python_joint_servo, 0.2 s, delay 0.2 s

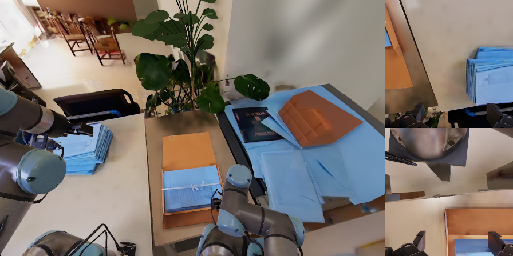R joints 71 -137 154 -107 -90 -25, 199 -210 81, 0 0 -100, -10 100 0, 88. L joints 73 -127 113 -102 -81 -15, 369 348 414, 47 3 -88, 0 100 3, 88. Camera -54 -67 898, 67 0 -74, -2 -100 -2
right.servo_j([1.234, -2.385, 2.681, -1.868, -1.576, -0.431])
right.gripper.move(0.088)
left.servo_j([1.266, -2.216, 1.969, -1.787, -1.409, -0.257])
left.gripper.move(0.088)

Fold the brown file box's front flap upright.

left.servo_j([1.137, -1.950, 2.023, -1.949, -1.466, -0.438])
